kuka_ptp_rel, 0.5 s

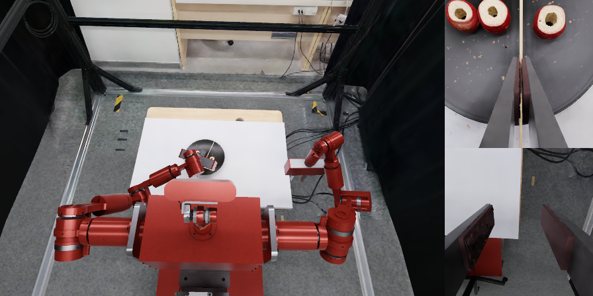R joints 141 -57 -106 -101 55 137 28, 320 -394 126, 1 2 -100, 4 -100 -2, 42. L joints -114 -108 154 -84 0 97 -46, 427 44 41, 32 -12 -94, -35 -94 0, 1. Camera -157 -42 1257, 49 -1 -87, 2 -100 2

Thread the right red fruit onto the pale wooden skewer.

R: PTP_REL {A1 -0.15, A2 -6.15, A3 -6.35, A4 0.55, A5 3.30, A6 -18.39, A7 -13.10}
R: GRIP(41.4)
L: PTP_REL {A1 16.13, A2 23.63, A3 0.15, A4 -32.97, A5 13.11, A6 -24.45, A7 9.22}
L: GRIP(0.0)
